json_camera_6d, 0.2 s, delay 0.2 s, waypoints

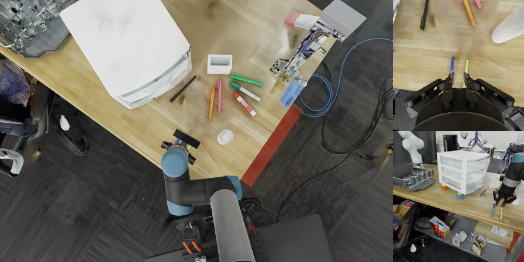R -63 72 1156, 0 -7 100, 87 49 3, 27. Camera 1217, 0 -8 -100
{"arm": {"position": [-0.063, 0.072, 1.156], "rotation": [0.494, -0.868, -0.060, 0.870, 0.492, 0.034], "gripper": 0.027}}

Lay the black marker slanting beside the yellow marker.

{"arm": {"position": [-0.083, -0.010, 1.143], "rotation": [0.165, -0.845, -0.509, 0.986, 0.138, 0.091], "gripper": 0.041}}
